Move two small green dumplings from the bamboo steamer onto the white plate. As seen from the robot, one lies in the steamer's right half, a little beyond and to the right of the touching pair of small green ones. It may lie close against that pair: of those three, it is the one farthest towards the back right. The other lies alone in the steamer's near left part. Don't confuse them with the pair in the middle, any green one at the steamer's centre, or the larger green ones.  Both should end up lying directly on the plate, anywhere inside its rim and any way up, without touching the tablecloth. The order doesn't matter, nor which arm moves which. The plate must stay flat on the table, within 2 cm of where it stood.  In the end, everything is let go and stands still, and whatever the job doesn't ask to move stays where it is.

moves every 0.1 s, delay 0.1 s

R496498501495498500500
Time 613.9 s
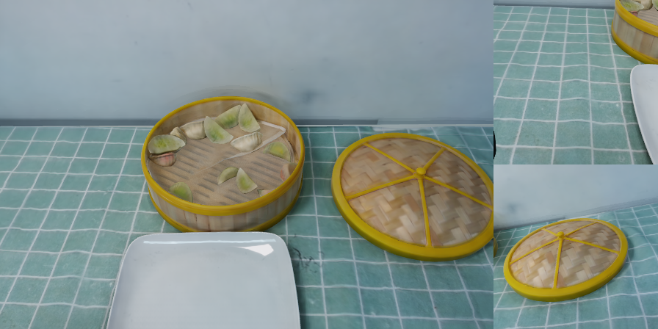C546 R581589291498522597598521498100 L437597287501539592600499500099

R492496503491496500500
R483489509483491499489
R476484515478486498489
R465478527474482497486
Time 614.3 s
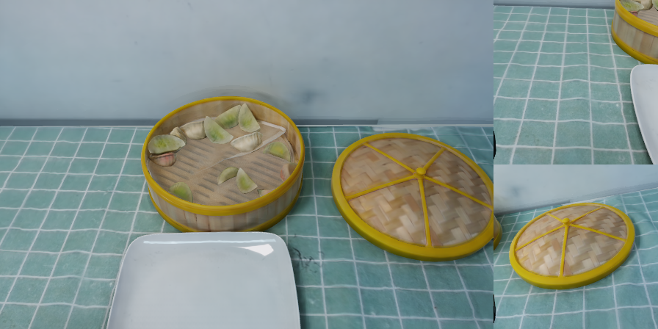C546 R578588292492535594598521500092 L437597287501539592600499500099

R458475536473479496491
R452477545475478496488
R449480550477477497492
R445486553481478498489
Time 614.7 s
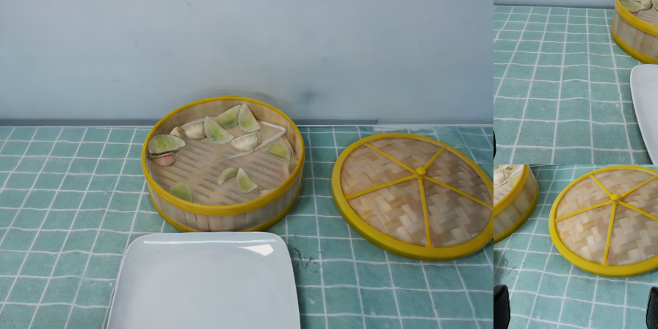C546 R565579304475561576597520516076 L437597287501539592600499500099

R443491554483478498493
R441497552486479498490
R440501551488480499493
R438506548490480500491
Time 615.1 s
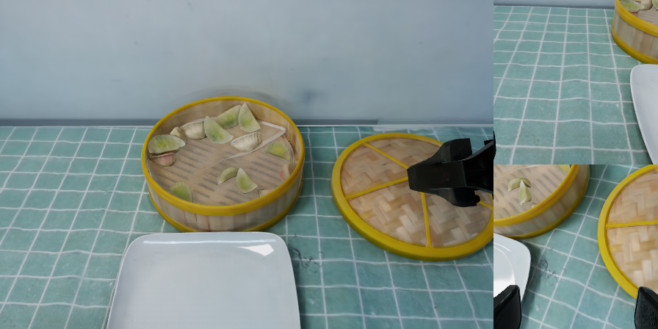C546 R547578323462575554592523533063 L437597287501539592600499500099

R436509546492480500494
R434514542493480501492
R433518539494481501494
R432522534496481502491
